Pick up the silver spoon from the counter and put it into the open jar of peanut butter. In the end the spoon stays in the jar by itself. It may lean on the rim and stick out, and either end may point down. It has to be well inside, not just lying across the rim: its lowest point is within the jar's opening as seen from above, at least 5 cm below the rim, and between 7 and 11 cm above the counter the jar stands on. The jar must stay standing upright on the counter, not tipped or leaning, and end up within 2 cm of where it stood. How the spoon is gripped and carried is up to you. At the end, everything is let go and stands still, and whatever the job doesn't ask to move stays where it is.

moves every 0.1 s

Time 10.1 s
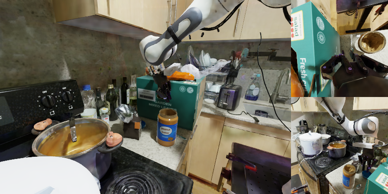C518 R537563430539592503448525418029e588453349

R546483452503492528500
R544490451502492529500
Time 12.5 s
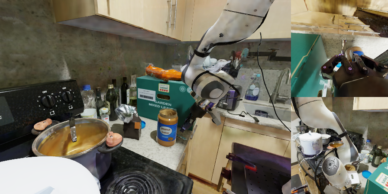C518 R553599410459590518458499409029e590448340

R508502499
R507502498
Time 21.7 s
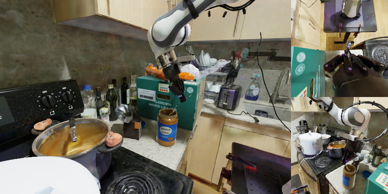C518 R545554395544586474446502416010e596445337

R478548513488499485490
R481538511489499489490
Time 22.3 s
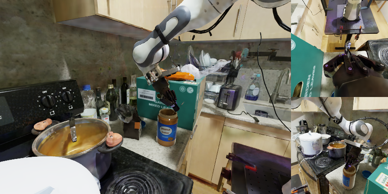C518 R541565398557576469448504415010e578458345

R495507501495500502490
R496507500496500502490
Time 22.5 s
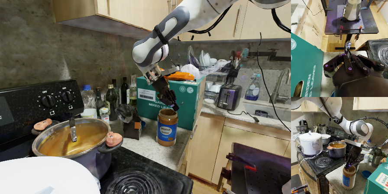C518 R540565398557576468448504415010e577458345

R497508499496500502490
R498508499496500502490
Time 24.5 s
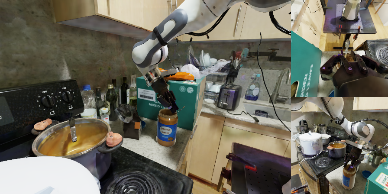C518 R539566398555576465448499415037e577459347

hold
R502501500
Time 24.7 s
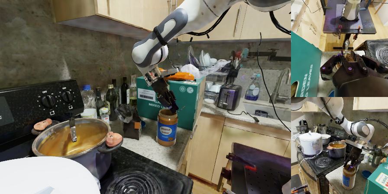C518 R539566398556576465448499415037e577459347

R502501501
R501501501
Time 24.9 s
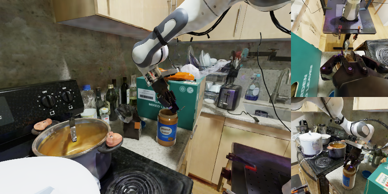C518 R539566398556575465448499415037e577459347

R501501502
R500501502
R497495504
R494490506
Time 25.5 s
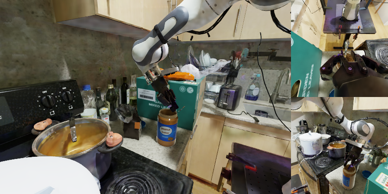C518 R538564399555576466447500415041e577459347

R482463513500500499515
R480459514499500499509
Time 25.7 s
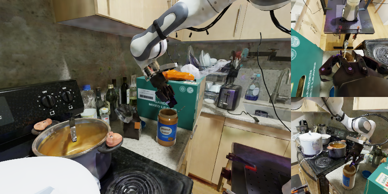C518 R536559400555577466447500415050e577459347

R485469511499500498507
R490482508
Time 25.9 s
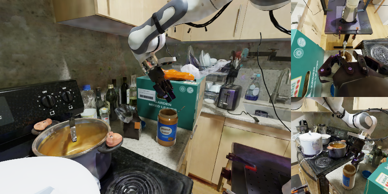C518 R534553401554577467447500415053e577459347

R494495506
R497502505
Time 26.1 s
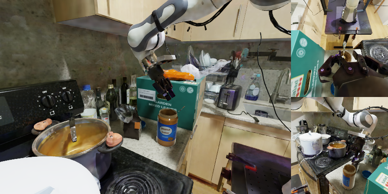C518 R533552401554577467447500415053e577459347

R497504504498500498500
R497504504
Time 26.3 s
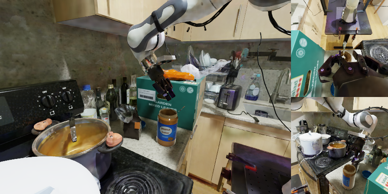C518 R534552401555576466447500415053e577459347

R497503505
R497501505
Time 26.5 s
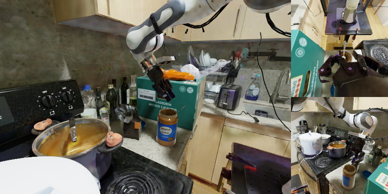C518 R533553401556576466447501415053e576460348

R497499504
R498498502
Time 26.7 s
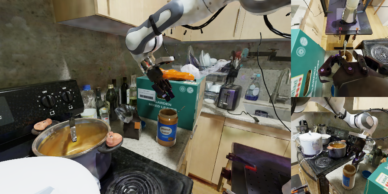C518 R533553402556575466447501415053e575461348

R498498500
R499499498
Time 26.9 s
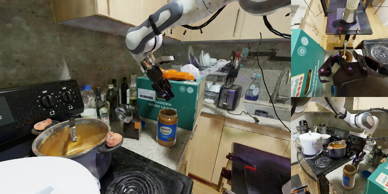C518 R533553403556575466447501415053e575462349

R499500497
R500500497
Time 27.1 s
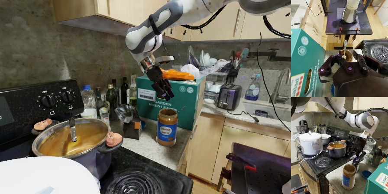C518 R533553403556575466448501415053e575462349

R500500497
R500500497
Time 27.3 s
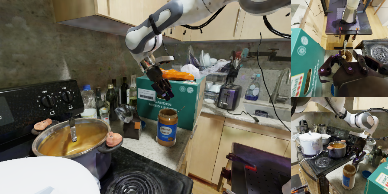C518 R533553403556576466448500415053e575462349

R500500497
R501500498
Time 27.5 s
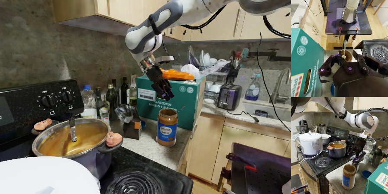C518 R532553403556576466447500415053e575462349

R501500498
R501500498
R501500498
R501500498
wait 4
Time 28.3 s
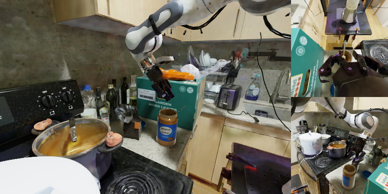C518 R533553402556575465447499415053e575461349

hold
hold
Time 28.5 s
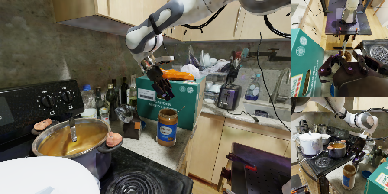C518 R533552402556575465447499415053e575461348

hold
hold
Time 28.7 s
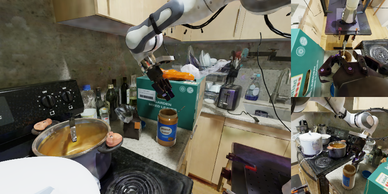C518 R533552402556575465447499415053e575461348

hold
hold
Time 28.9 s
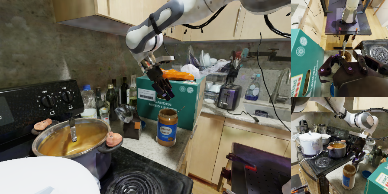C518 R533552402556575465447499415053e575461348

done
